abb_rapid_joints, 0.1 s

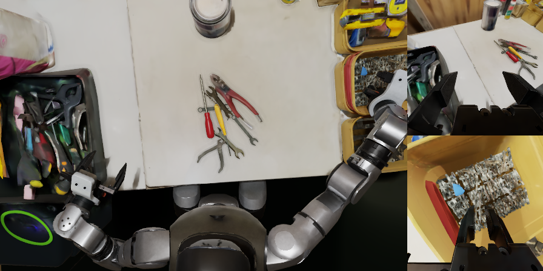R joints -62 -56 2 66 20 60 24, 343 -411 85, 49 -18 -86, -35 -94 0, 17. L joints 22 39 73 -48 -19 72 -80, 163 278 181, 75 -31 -59, -37 -93 3, 82. Camera 292 -7 874, -9 6 -99, 0 -100 -6
T_ROB_R: MoveAbsJ [-62.1,-56.1,2.2,65.6,19.6,59.9,23.7], vmax, fine, tool0;
T_ROB_R: g_MoveTo 16.7;
T_ROB_L: MoveAbsJ [22.2,39.4,72.7,-47.9,-19.0,71.7,-80.5], vmax, fine, tool0;
T_ROB_L: g_MoveTo 82.2;

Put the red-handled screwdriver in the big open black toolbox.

T_ROB_R: MoveAbsJ [-63.8,-56.7,0.9,64.4,16.3,62.7,25.0], vmax, fine, tool0;
T_ROB_R: g_MoveTo 17.7;
